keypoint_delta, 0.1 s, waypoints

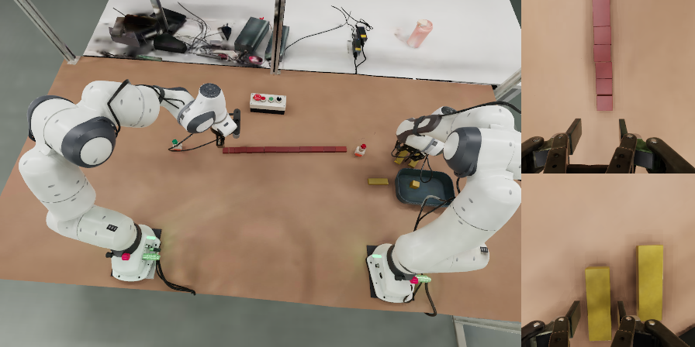R 700 1161 585, 0 100 -1, 76 -1 -65, 47. L -156 1081 615, 0 100 0, 1 0 -100, 48. Camera 1178, 1 92 39, 100 -2 0

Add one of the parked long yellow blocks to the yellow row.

R502501502496500503503501499 L499499500502501499500501499
